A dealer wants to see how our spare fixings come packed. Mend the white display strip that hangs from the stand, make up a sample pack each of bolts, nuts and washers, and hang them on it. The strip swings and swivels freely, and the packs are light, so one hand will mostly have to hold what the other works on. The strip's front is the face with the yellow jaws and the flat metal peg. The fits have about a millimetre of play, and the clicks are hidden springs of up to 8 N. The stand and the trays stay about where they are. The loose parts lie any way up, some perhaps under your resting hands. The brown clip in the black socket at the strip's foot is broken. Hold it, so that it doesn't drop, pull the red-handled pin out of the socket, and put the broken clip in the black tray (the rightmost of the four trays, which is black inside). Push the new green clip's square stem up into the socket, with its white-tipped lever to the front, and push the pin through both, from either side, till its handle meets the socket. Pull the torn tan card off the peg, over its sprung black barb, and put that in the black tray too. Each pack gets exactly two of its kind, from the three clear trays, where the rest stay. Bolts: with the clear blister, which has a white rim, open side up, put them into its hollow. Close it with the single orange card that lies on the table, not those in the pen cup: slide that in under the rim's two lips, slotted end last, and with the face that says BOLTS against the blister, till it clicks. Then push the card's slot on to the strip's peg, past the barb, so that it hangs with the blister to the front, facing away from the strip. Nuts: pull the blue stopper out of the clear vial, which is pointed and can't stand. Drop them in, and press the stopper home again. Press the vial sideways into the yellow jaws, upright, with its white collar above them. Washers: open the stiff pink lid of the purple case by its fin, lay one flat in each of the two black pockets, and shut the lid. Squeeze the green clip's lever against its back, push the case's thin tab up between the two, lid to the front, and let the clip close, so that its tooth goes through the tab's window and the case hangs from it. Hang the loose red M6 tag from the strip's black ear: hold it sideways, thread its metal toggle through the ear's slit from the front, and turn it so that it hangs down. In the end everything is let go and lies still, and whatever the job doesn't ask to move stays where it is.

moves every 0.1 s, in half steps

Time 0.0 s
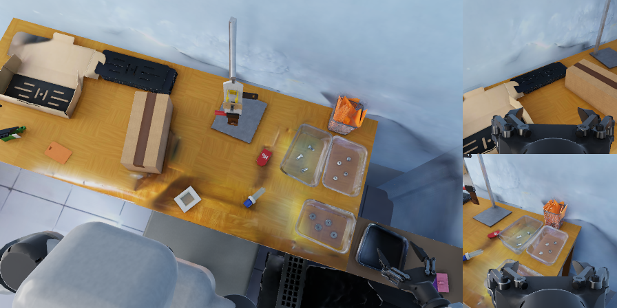C573 R609750265482560578598500522090e551725152 L341748352560558555567500426090e321719227

R491496516502500499466 L518502502500504500460
R484490533503500501466 L535504503500506500460
R467482558505498502475e512476498 L566504507501512502460
R458476576506498500493e516466499 L583506507499514503476e490474514
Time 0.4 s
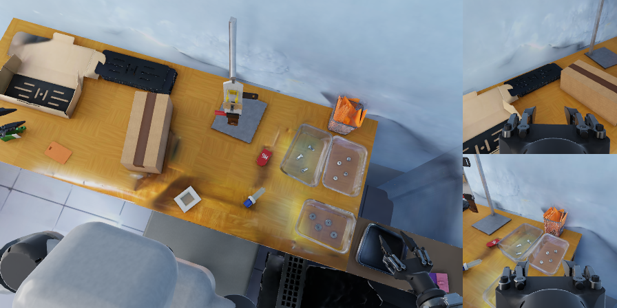C573 R605746274483557580598500521057e553724153 L350749353562559552564501423045e320718229

R441478592504496501500 L609508509499520503488e485468524
R431472608507494502500 L623514506499522504495
R424468617509494501500 L632512509499524504500
R422468618509494501500e544480529 L632512508499524503500
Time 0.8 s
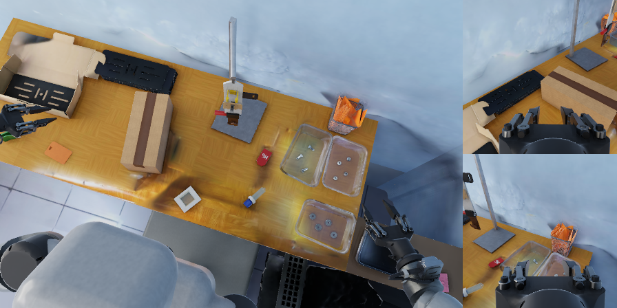C573 R594741294481553583598501522057e558723157 L374751356567560543552502415036e318713236

R412480613511494502500e540470524 L630510510499524503500
R404502603509494501500 L628512509499524503500
R395514593508494504500 L628510509499524503500
R391510595511494502500e538480531 L627512507499524503500e494460593
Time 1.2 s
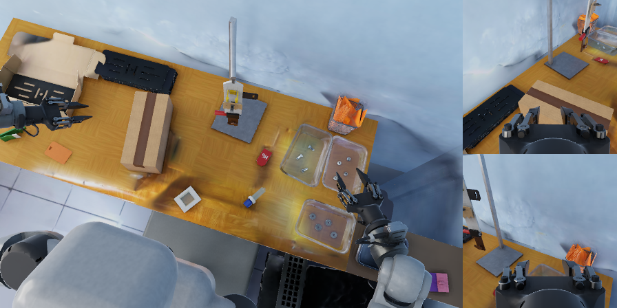C573 R577740315480545587597500523057e565720162 L399753358572561531538502407036e316709253

R387516590511494502500e541468534 L627512507499524504500e499456602
R382532581507494502500 L625516506499524504500
R380536575508494504500 L625514506499522503500
R375536573510492503500 L623516508497522503500
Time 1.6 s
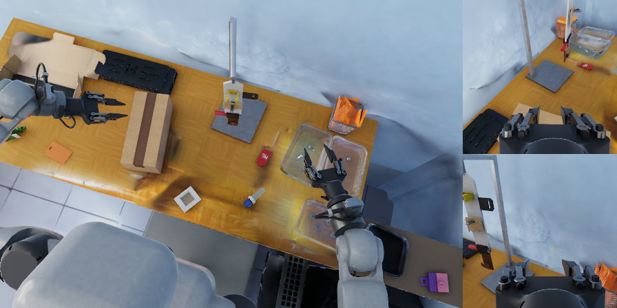C573 R556745332478537590597499524057e574714172 L425755360575563519523503403036e318700275

R375546566510492503500 L622516509499522504500
R373554561508492504500 L620516511499522504500
R373568542505492502500 L620516510499522504500
R370580528504492501500 L619516514499522504500
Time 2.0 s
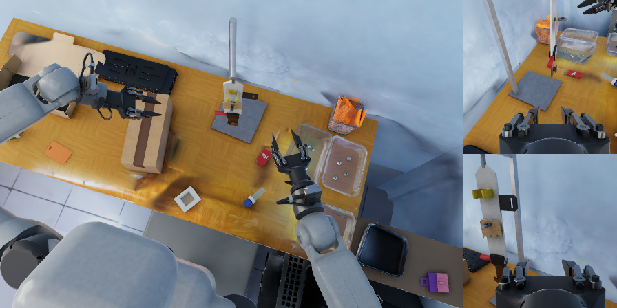C573 R535753344477528593597500524057e586702194 L451757362576565507506503400036e329692300

R368594516504492501500 L619514514499522503500
R365602508502490499500 L620512518499520503500
R377600504499490498500 L605512517499518504500
R390586506500490500500 L592512515501516504500
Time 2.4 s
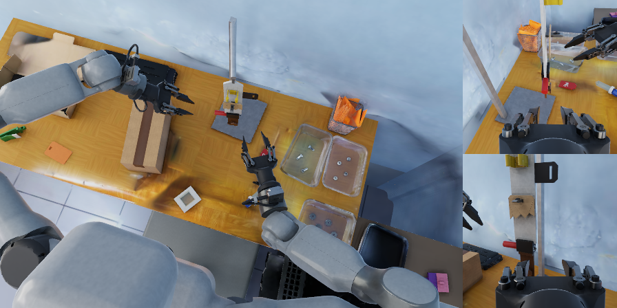C573 R514768348475523594597499526057e590693232 L474759364574567496492503400036e347688319

R417560518500492500500e480548608 L568512515501510502500
R439544525e482550570 L556514508498506501500
R469522528 L535516505
R479514526 L523518500
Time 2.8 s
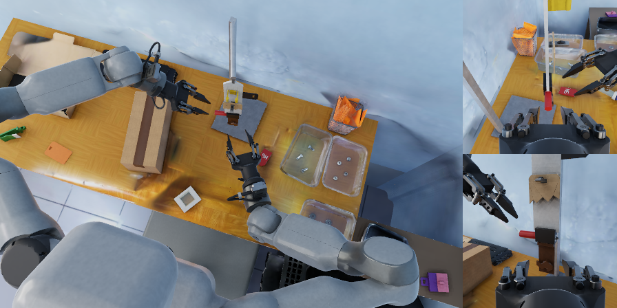C573 R504775352473523593596499528057e587700247 L484762365573567492488502401036e357688326

R492506520 L511514502
R494502515e500518500 L509508501
R498502507e501518491 L504502501
hold
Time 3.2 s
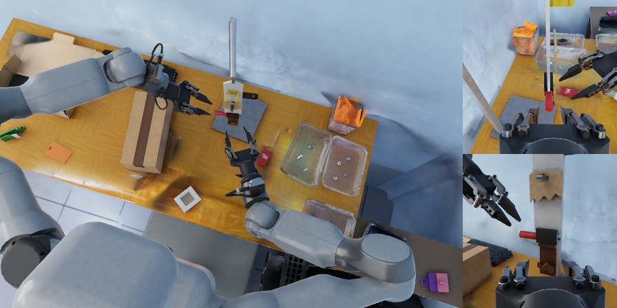C573 R503776354473523593596499528057e586702248 L485764366573567492488502401036e358689327

hold
hold
hold
L513510500
L522518501497500499500
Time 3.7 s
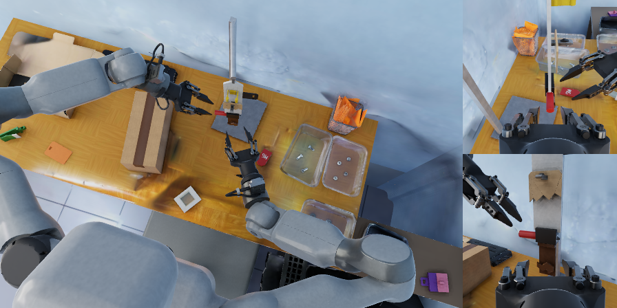C573 R504776354473523593596499528057e586702248 L487764366574567492488502401036e359689328

L528526497
L527528499
L525522498
L516516499
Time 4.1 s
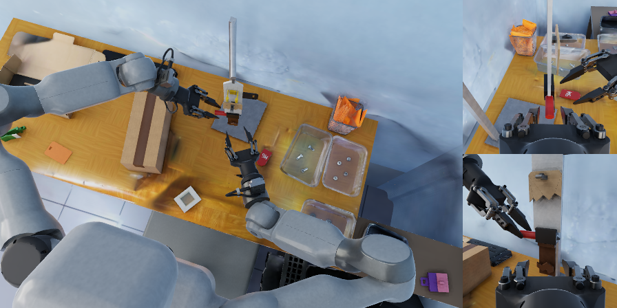C573 R504776354473523593596499528057e586702248 L492769365574567491488501401036e363691330

L509508501
L506506500
L504502501
hold
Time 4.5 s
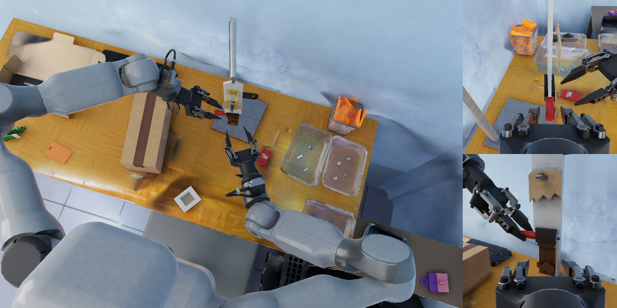C573 R504776354473523593596499528057e586702248 L493770365574567491488501401036e365692331

hold
hold
L500500500500500500464
L500500500500500500464
L500500500500500500475
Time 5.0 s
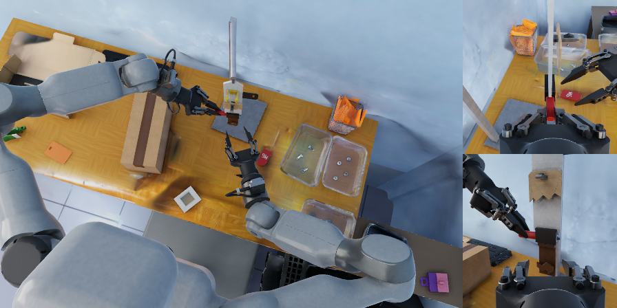C573 R504776354473523593596499528057e586702248 L493770365574567491488501401014e365692331

L500500500500500500487
L500500500500500500487
L500500500500500500487
L499500498500490500490
L500500494500482500490
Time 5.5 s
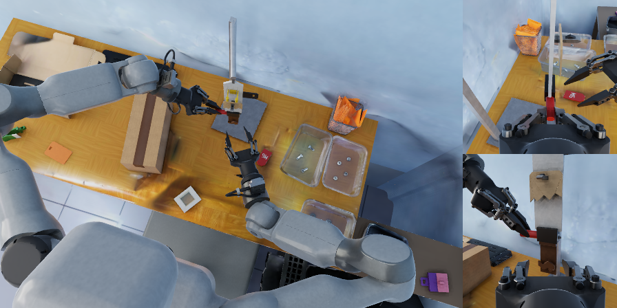C573 R504776354473523593596499528057e586702248 L493770366574567496493501400014e363692330

L498500482500472500490
L499500477500462500490
L500500470497468499490
L503500472497476499490
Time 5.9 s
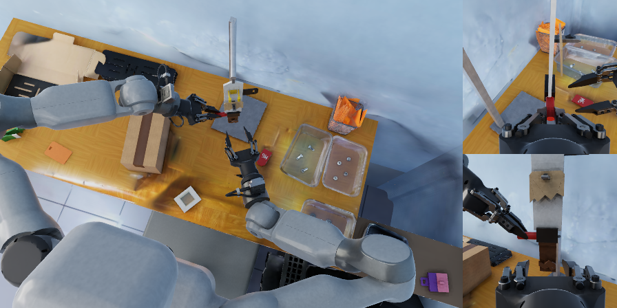C573 R504776354473523593596499528057e586702248 L493770364573567514518501402014e358695327

L500500483500482500490e497488497
L501500485500486500490e503478501
L499500492501492502490
L501500491
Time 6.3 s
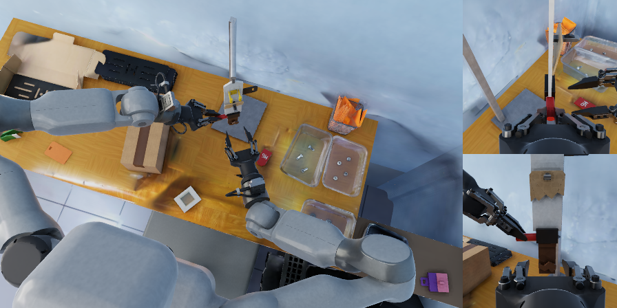C573 R504776354473523593596499528057e586702248 L493770362572567520527501404014e358693327

hold
hold
hold
hold
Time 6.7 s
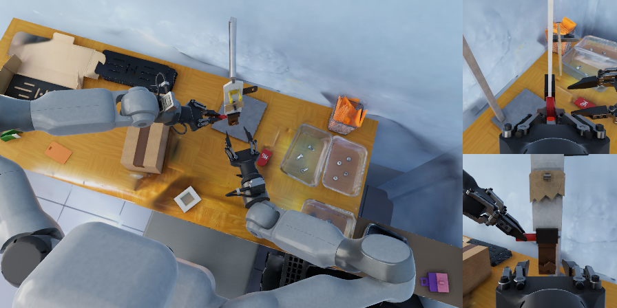C573 R504776354473523593596499528057e586702248 L493770362572567520527501404014e358693327

hold
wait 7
R499502515503502501500
R498504530505504502500
R490508539
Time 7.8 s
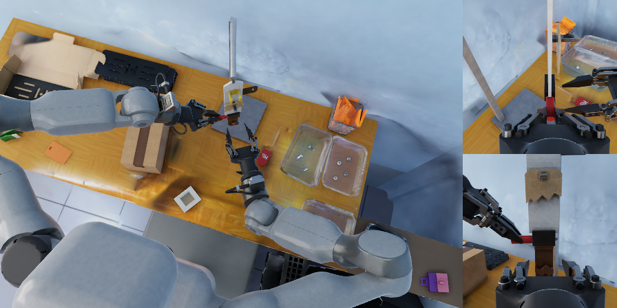C573 R504776358474521594596499527057e585704251 L493770361572567520527501404014e358693327

R485510541500502500500
R487506536e491526516
R486504528e496528506
R494504515
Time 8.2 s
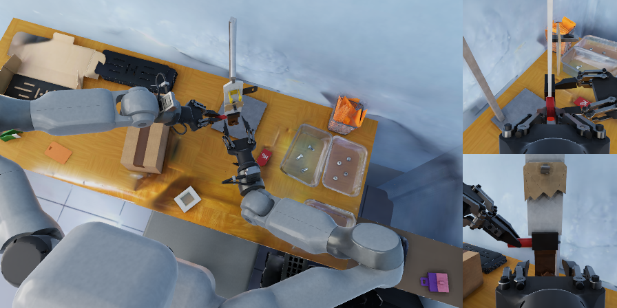C573 R502777365475521595597498526057e583707254 L493770361572567520527501404014e358693327

R498504507
R497502503
hold
hold
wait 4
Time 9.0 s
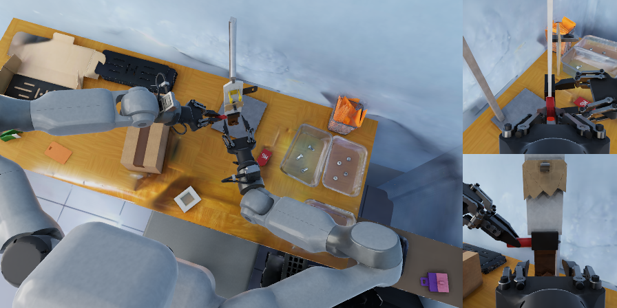C573 R502778365475521594597499526057e583708255 L493770361572567520527501404014e358693327

R500500500500500500460
R500500500500500500460
R500500500500500500460
R500500500500500500468
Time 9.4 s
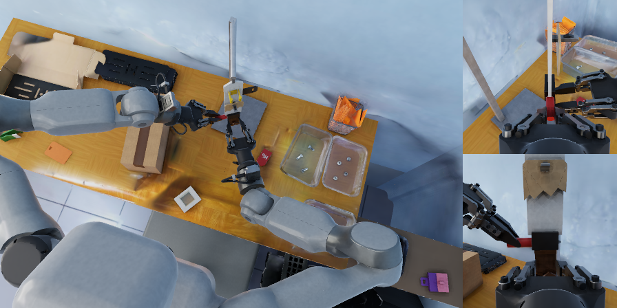C573 R502778365475521594597499526034e583708255 L493770361572567520527501404014e358693327

R500500500500500500468
R500500500500500500468
L491500499
L482500498
L470500491
L461500490
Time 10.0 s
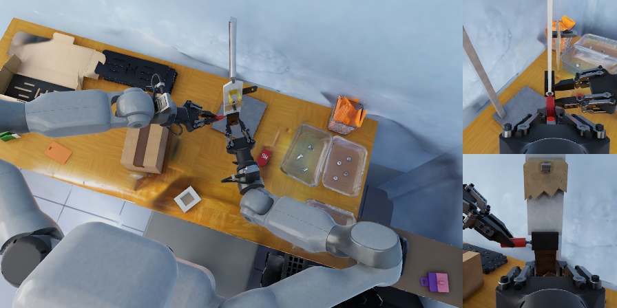C573 R501778365474521594596499526034e583708255 L489770360572567520526501404014e354692325

Re502512489 L457500487e466480476
Re504514488 L458500489e468478475
L463502490
L470502493
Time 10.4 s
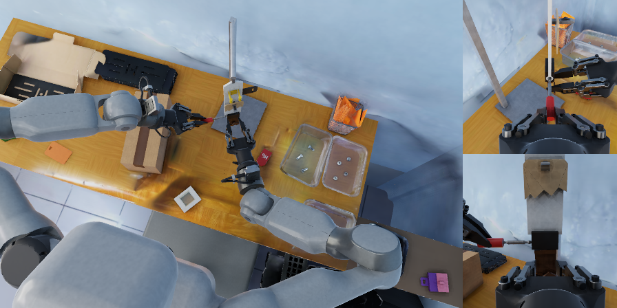C573 R501778365475521594597499526034e583709254 L481770358571567520526501404014e348690321

L481500494
L486498496
L490498497e496484493
L494498500e499482496
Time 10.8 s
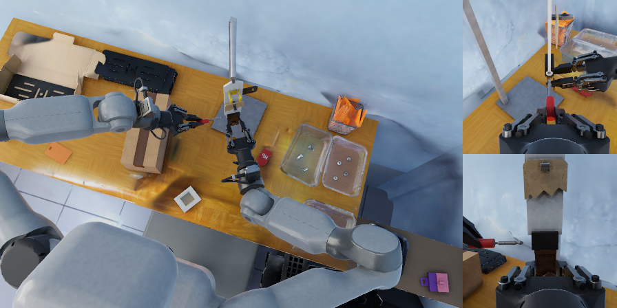C573 R502778365475521594597499526034e584710253 L479770358571567520527501404014e346689319

Re502510493
Re502510493
hold
hold
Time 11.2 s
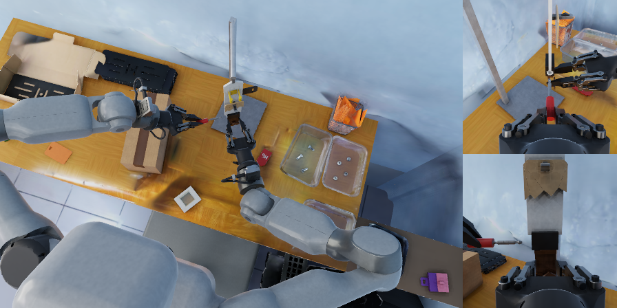C573 R502778365475521594597499526034e584711253 L478770358571567520527501404014e346688319

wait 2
R498518501 L500502500500490500490
R498536501 L499504498498480501490
R501566489 L502512489497470503490
R504584480 L502518489498464505490
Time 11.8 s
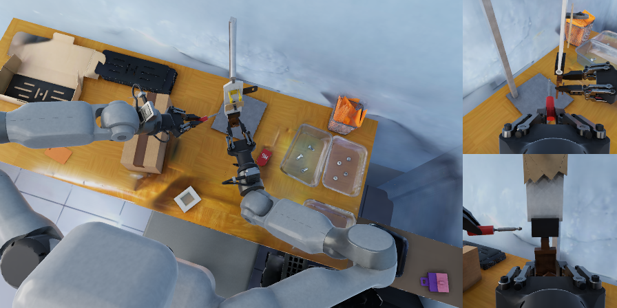C573 R502785365475520595597498526034e583714252 L478771359565568533544501410014e349690320

R527568436489504506490e513530451 L514552466497460503490
R548538401482508510490e534504402 L520580455498454501490e573546553
R577512387474516515490 L524606435494460500490e592562557
R591502390469520519490 L523608437496466499490
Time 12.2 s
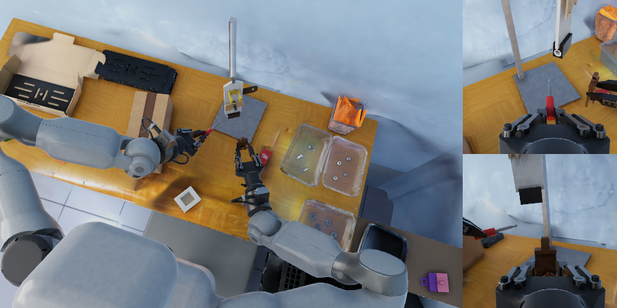C573 R511793347478532592598510520034e587713236 L482786352552568552570500429014e363699329

R595490395467522522490 L520614442498468501490
R598490398467522520490 L520614447498468501490
R601488402469524519490 L515602457498474501490e610560524
R607486406469528519490 L510588469498480501490e601538516
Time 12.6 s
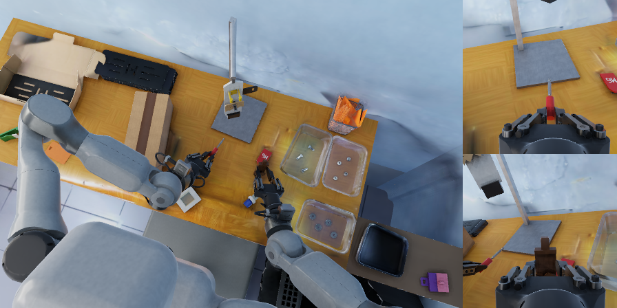C573 R528794326484552584596527502034e589701206 L486806342541568561583499445014e383714335

R613486410468530517490 L502568489501490502490
R616480418472532516490 L497558497
R619480421472536516490 L496544501e538498506
R617482422472536516490 L498532501e548482509
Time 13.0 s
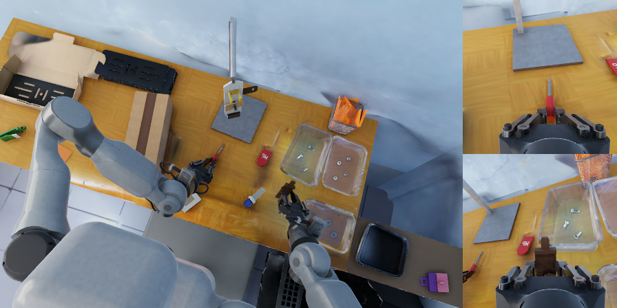C573 R548793307492570571589536474034e580695178 L486817340539568562585499447014e392717336

R618482425473536514490 L500516506
R621484427472536510490 L496510506
R623486428473538507490 L499504503e532478506
R622484430475540507490 Le536472507
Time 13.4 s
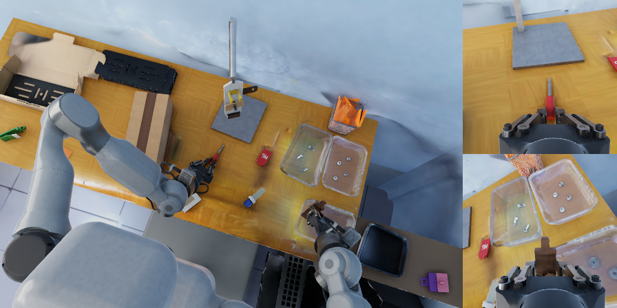C573 R570792291502584555576535445034e572694165 L486818341539568562585499448014e397713337

R619488429473542507490
R618488432473540507490 L497502503
R621488439474540505490
R624490442475542502490e519486525 Le515492501
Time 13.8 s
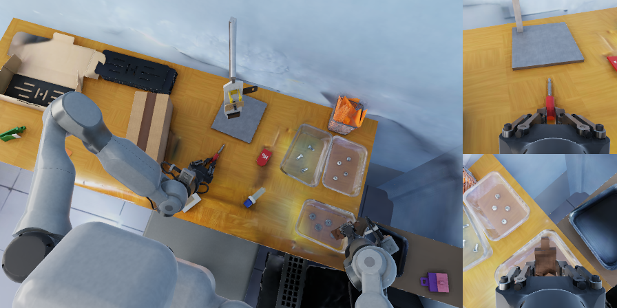C573 R594790277511593535554524419034e571693165 L486818341539568562585499447014e399711338

R621494452475542500490e530488538 Le515492501
R624496453473542496490
R622502460475542496490
R620508461476542498490
